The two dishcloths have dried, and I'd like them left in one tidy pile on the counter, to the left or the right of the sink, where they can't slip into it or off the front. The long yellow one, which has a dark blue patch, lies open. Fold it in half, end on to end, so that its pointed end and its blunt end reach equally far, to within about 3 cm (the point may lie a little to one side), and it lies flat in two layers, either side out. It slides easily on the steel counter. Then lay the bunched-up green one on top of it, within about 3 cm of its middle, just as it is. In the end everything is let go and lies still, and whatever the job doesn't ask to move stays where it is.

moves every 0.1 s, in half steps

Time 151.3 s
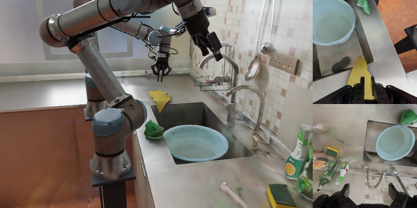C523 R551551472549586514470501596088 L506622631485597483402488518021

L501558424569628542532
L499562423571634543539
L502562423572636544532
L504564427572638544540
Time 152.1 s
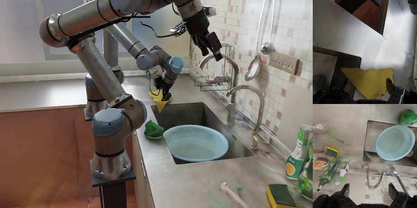C523 R551551472549586514470501596088 L506639614477574563472433569083

L502596468551542522507
L500588480542522515500
L500578490533512510500
L499554494521506506500
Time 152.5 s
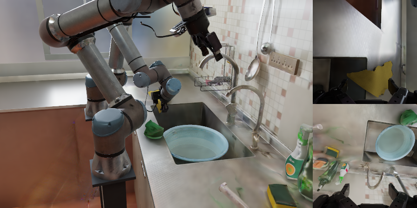C523 R551551472549586514470501596088 L506648611481561577486420559088

L500534497513502503500
L501518498507502501500
L500510500
L500504500
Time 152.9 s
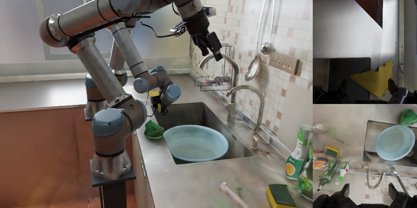C523 R551551472549586514470501596088 L506652611481556581487417555088

hold
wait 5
L497512510504500501500
L494524521510500503500
L490534533512500504500
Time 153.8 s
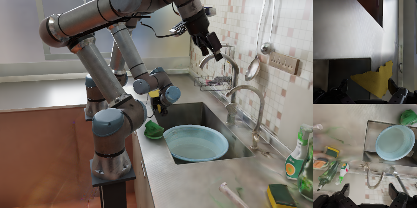C523 R551551472549586514470501596088 L506654611481554582488416553088

L487540543513500503500
L486540547509498502500
L486538553506498502500
L486534553
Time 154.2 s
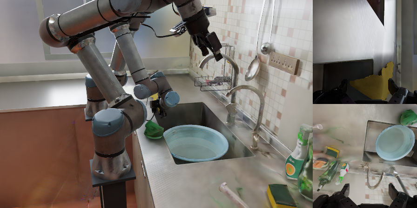C523 R551551472549586514470501596088 L504659617481551584489414549088

L488532551
L490520538
L493508528
L497490513
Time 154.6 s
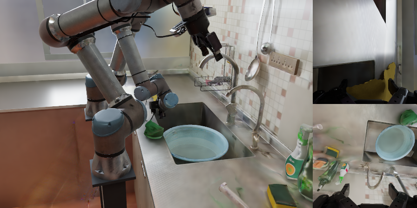C523 R551551472549586514470501596088 L503661621480550584489413549088

L499476504
L503464490500500500492
L505454478500500500492
L508448468500500500479
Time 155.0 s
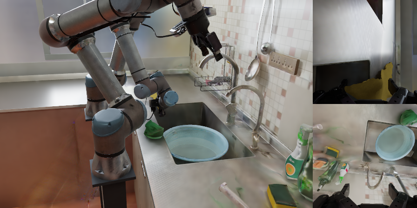C523 R551551472549586514470501596088 L503658621480550584489413549086

L508446463500500500479
L509446466498500499470
L508450471498500499474
L506456477498500499469
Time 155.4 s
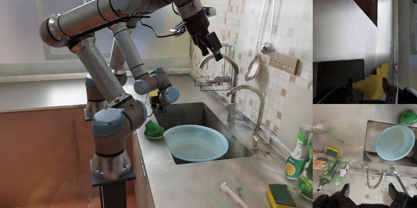C523 R551551472549586514470501596088 L504651617480550584489413549063

L505460481500500500475
L504470485500500500477
L503476490500500500483
L502484494500500500490
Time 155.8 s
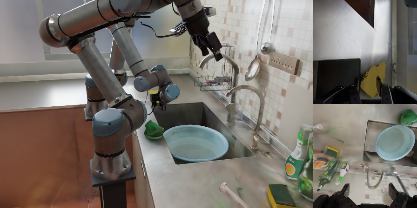C523 R551551472549586514470501596088 L504648616480550584489413549040

L501490496500500500495
L500494497
hold
hold
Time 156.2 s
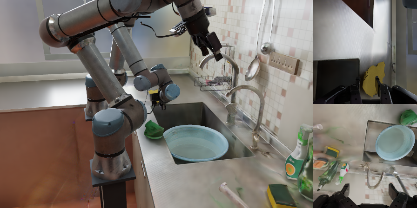C523 R551551472549586514470501596088 L504647615480550585489413548036

hold
L501500498498500499464
L501500498498500499464
L501500498498500499464
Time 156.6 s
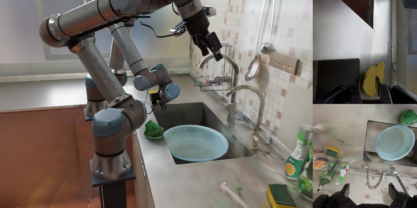C523 R551551472549586514470501596088 L504647615480550584489413549031

hold
L500500500500500500474
L500500500500500500489
L499500502502500501490
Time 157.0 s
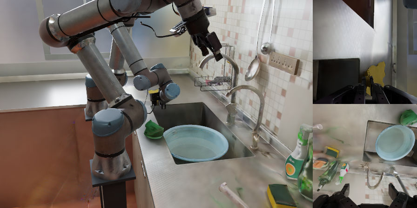C523 R551551472549586514470501596088 L505647615481550584489414549010

L499500502502500501490
hold
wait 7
L499488504491500498490
L498474509485500496490
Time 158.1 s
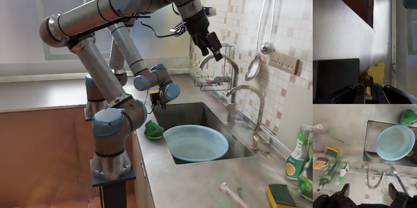C523 R551551472549586514470501596088 L504647615480550585489413548010

L495448519471500492490
L492426529461500492490
L489412540450500489490
L487402549444500487490
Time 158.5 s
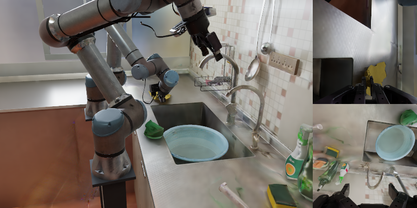C523 R551551472549586514470501596088 L504639618482563576486422561010

L483402560438500485490
L481402569436500485490
L478406582432500482490
L477412591431500484490
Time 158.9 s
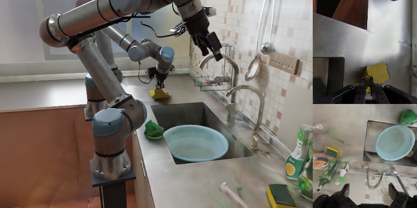C523 R551551472549586514470501596088 L502627626486581556482442579010

L476422598430500483490
L475430603428500481490
L474444607425502479490
L475454610423502478490
